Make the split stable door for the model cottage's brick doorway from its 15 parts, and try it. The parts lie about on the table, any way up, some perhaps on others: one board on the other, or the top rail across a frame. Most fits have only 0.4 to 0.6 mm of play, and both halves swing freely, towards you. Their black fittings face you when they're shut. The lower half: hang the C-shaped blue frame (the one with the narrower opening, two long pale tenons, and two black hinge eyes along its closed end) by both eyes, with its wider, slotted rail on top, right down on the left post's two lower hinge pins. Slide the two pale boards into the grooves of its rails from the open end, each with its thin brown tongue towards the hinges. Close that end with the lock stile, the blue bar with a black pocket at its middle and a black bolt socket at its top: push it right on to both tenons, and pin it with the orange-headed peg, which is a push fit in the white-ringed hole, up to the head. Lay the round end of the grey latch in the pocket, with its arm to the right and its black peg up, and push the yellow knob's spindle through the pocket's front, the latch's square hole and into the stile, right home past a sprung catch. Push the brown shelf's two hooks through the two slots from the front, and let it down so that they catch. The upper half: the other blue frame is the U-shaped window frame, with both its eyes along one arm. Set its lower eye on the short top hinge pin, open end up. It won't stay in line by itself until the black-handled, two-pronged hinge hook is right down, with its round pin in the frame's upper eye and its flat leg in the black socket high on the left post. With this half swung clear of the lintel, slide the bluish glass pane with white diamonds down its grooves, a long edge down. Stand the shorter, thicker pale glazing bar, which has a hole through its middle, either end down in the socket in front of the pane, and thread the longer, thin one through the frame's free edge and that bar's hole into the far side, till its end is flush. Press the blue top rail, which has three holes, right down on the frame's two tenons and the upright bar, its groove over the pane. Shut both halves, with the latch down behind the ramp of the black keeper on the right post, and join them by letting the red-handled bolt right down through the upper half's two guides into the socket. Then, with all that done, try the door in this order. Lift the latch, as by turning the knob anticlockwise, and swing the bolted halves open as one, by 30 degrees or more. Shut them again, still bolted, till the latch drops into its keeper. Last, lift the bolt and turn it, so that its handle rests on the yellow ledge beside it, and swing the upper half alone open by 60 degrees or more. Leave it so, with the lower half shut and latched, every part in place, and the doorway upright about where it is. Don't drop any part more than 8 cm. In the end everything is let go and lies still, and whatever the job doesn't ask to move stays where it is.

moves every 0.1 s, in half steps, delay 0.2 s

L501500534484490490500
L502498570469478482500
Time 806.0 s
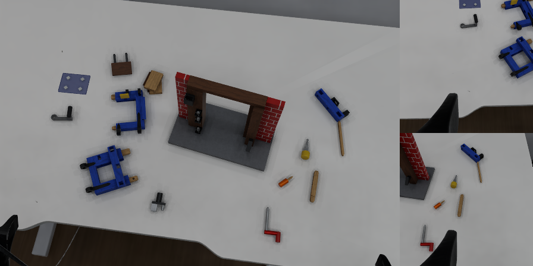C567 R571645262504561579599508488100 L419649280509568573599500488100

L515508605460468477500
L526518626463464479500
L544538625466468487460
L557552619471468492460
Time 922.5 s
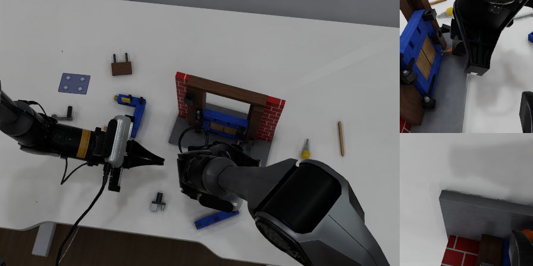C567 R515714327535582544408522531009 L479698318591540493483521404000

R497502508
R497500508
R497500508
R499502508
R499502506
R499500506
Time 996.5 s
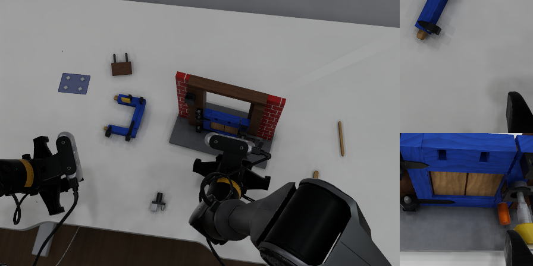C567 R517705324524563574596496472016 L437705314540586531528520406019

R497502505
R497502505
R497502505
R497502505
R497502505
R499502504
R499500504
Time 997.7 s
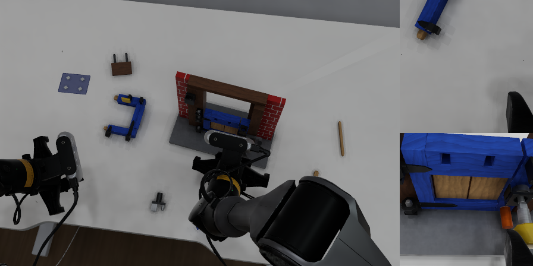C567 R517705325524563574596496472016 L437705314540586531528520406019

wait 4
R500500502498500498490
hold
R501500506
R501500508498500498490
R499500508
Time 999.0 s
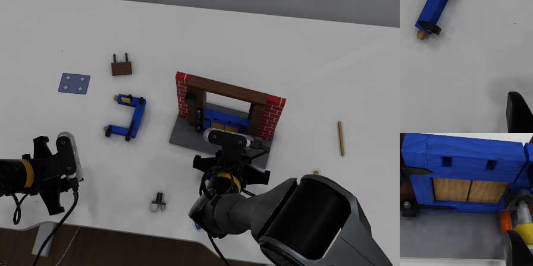C567 R517705326525563573596494473016 L437705314540586531528520406019

R502498514
R502498516
R502496516
R504496518502502500490
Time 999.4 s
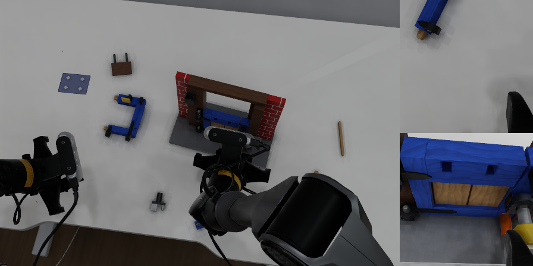C567 R517705327525563573596493473016 L437705314540586531528520406019

R504496518
R502496516
R502496516
R502496516
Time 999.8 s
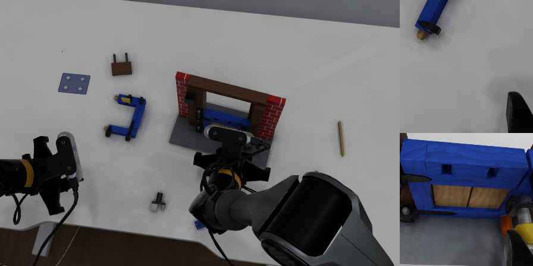C567 R518705327525563573596493473016 L437705314540586531528520406019

R502496516
R504496514
R501496508
R501496506
R501496506
R501496506
R501496506
R501496504
R501496504
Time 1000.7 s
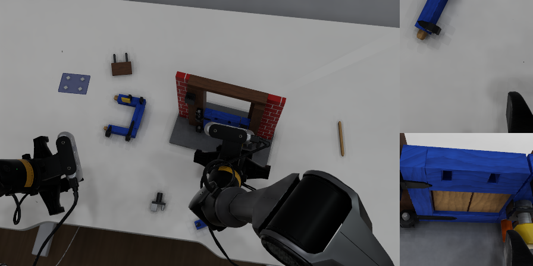C567 R518705329526563573596493472016 L437705314540586531528520406019

R500498502
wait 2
R498500500500496502490
R496500501
R494502501498494502490
R494502497498494502490
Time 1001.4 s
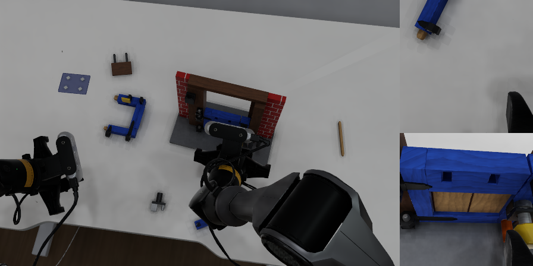C567 R518705329525563573596493473016 L437705314540586531528520406019

R493502495
R493502495
R495502493
R495502493
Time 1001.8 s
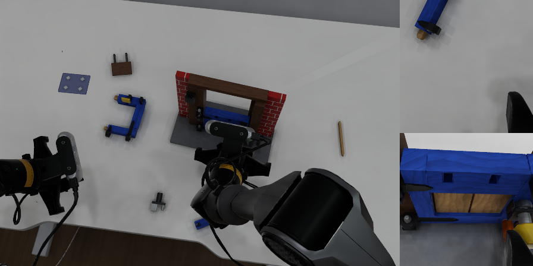C567 R518705330524563574596494473016 L437705314540586531528520406019

R493502493
R493502495
R493502495
R495502495
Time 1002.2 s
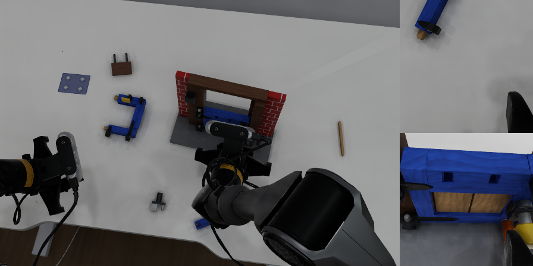C567 R518705330524563574596494474016 L437705314540586531528520406019

R495502495
R495502495
R495502495
R495502495
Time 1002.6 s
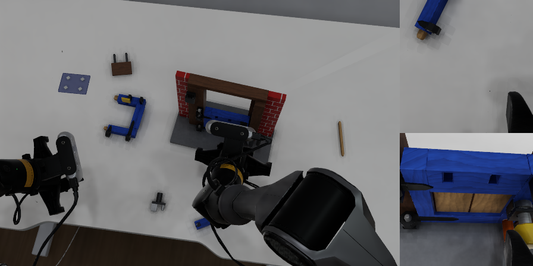C567 R518705330523563574597494474016 L437705314540586531528520406019

R497502496
R497502496
R497502496
R498502498
R498502498
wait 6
R498502498500500500514
R498502498500500500512
R500502498500500500508
R508500503
R509500505
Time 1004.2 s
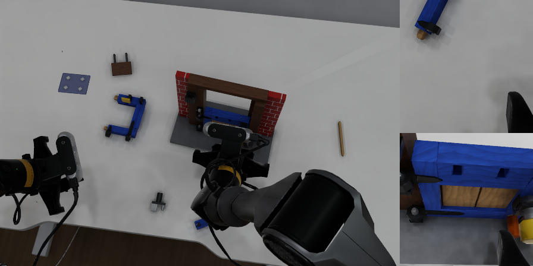C567 R516705329522564574597495476026 L437705314540586531528520406019

R509498505
R507488491
R503476479
R502466467
R500466460
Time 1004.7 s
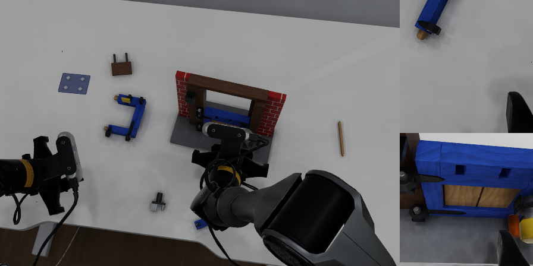C567 R516704329521564574597495476027 L437705314540586531528520406019

R506478471499504496500
R510490483499506496500
R513498490499504496500
R513498494
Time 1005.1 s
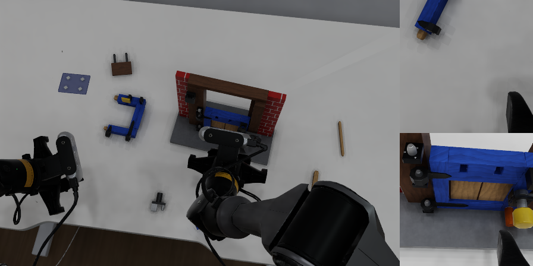C567 R514700324520564574597496476027 L437705314540586531528520406019

R511498494
R511498494
R510500497
R508500497
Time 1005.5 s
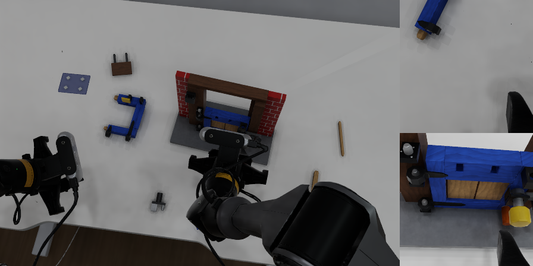C567 R515699324522564574597495475027 L437705314540586531528520406019

R504500497
hold
hold
hold
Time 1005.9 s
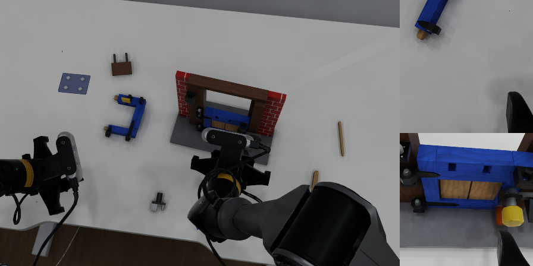C567 R516699324523563574597495475027 L437705314540586531528520406019

hold
R505470522507492509500 L497498539506486499500
R512442541515484518500 L495494579512472498500
R523408547520472529500 L491490622520456497500
R530390544519460536500 L488488643522446497500
R543394506513452535500 L489486651522438495540
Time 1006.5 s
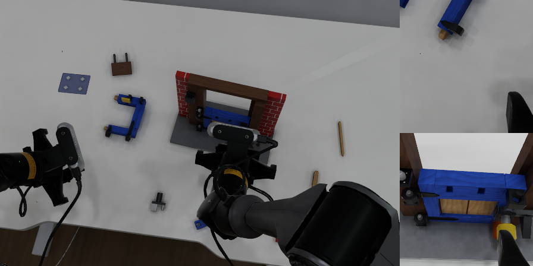C567 R519691328514559579598503481027 L436704325536584540540525412019

R554404470506446529500 L489484653521432491540
R563440431494452517500 L494486644518426487532
R566472408489458506500 L501490635516422484513
R562498409485470494500 L514496615509420477500
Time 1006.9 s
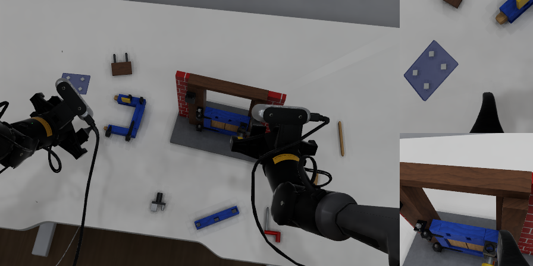C567 R530673326482553583597522507027 L435702350521576562570533436062

R557512419486480488500 L524502598506420473500
R536512453490490489500 L542512573499422466500
R519510477493496495500 L556520555495424462500
R507506493 L569528533492434459500
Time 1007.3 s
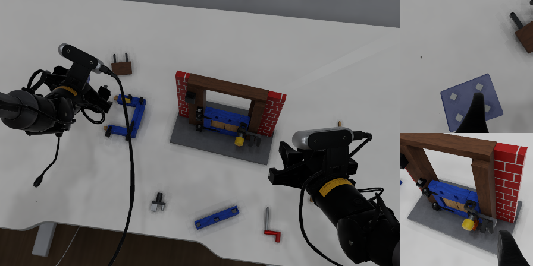C567 R539672313473559577596519519027 L439701368501571571594524475066

R504506497 L579534517490440457500
R504506497 L553540519492460471500
R504506497 L528544524494480485500
R502506498 L507530519495494495500
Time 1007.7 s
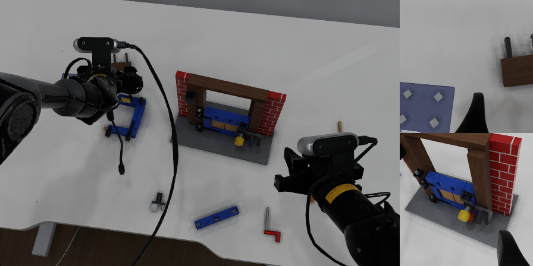C567 R540672313473559576596519519027 L449706373493573568600504506066

L501516510
L499504506
L499502504
hold
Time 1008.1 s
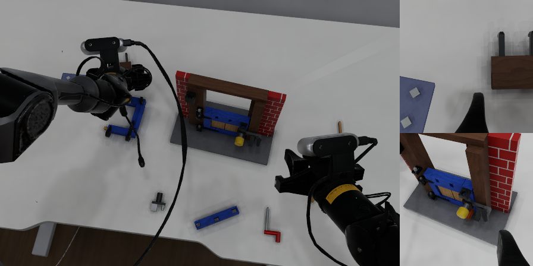C567 R540673312473560575596519519027 L450710375492575566599500512066

hold
hold
hold
hold
hold
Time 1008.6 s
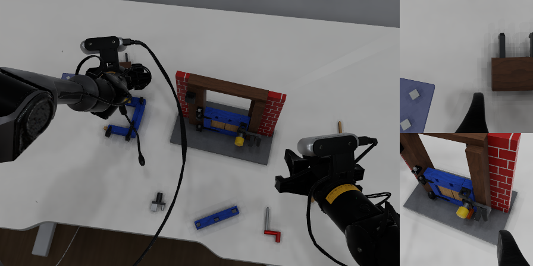C567 R540673312473560575596519519027 L450710375492575565599500512066

L499510510502500502500
L499520518
L497528525504500501500
L496528529
L496524527
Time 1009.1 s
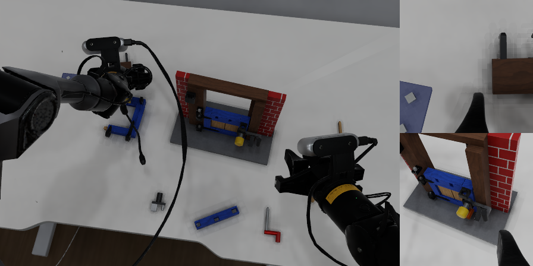C567 R540673312473560575596519519027 L451713377492575565599500512066

L495518525
L496508517
L497500510
L499496506502500502468
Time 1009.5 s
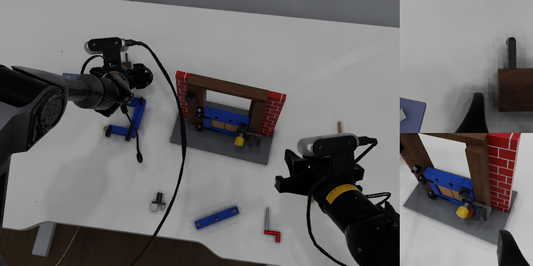C567 R540673312473560575596519519027 L450718380492575566599501512066

L501496504502500502468
L501496504502500500482
L500498502502500500490
L500498502502500500490
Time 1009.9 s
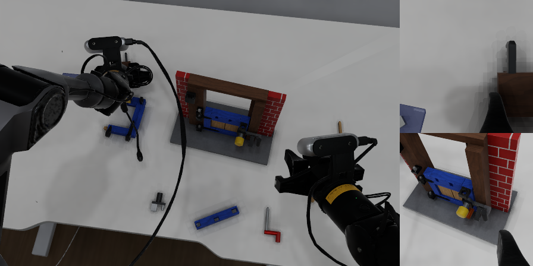C567 R540673312473560575596519519027 L450718381492575566599501512045

L500498502502500500490
hold
hold
hold
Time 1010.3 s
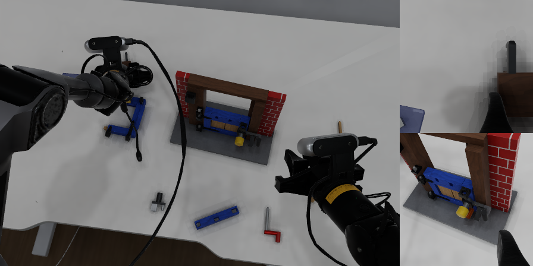C567 R540673312473560575596519519027 L450718381492574566599500512045

hold
hold
hold
L500478498
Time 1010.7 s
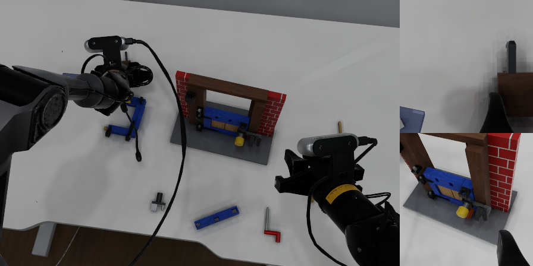C567 R540673312473560575596519519027 L450717381492574567599500512045

L500458498
L525438476500514500490
L552432452499528496490
L577440415497544496490
L588450391494554497490
L579462372490556499490
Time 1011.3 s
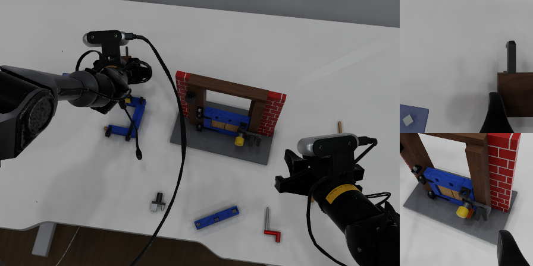C567 R540673312473560575596519519027 L455707376499573568600500501045

L568468361486554502490
L546478354482550504490
L534484350483550508490
L544492355476544503490
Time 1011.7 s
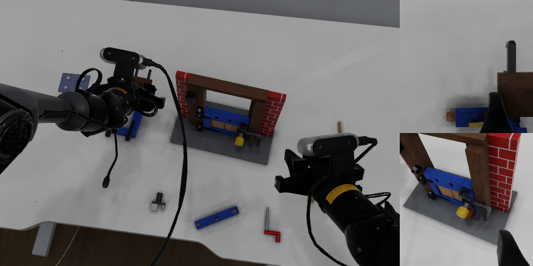C567 R540673312473560575596519519027 L465701358516576563597500474045

L560498362471540498490
L593500388464528491490
L614504407458520486490
L626500418454512486490
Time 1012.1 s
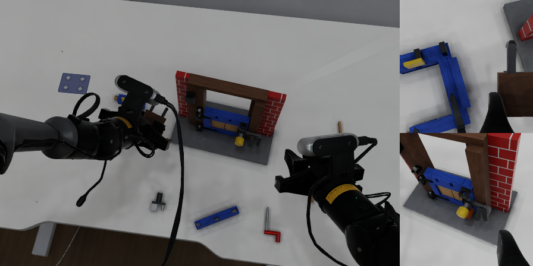C567 R540673312473560575596519519027 L474699337530583547588496452045

L630500419452506487490
L611506414452498501490
L570506436465498509490
L559508433465492521490
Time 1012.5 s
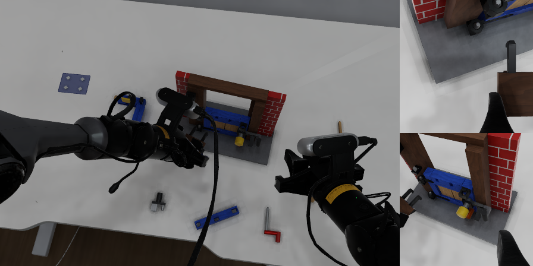C567 R540673312473560575596519519027 L497700323540589522583476450045

L531504474486476532490
L511500507506462544490
L494488545526456541490
L491478568535456532490
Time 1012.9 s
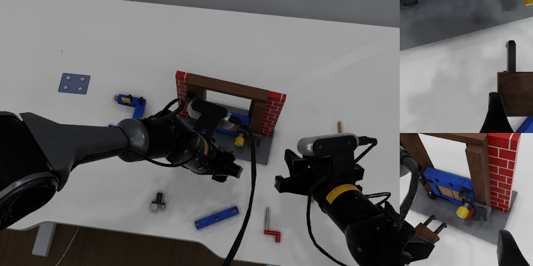C567 R540673312473560575596519519027 L505700317525596515590483460045

L495482567525472519490
L500490557514484510490
L496496533505496505490
L492500515
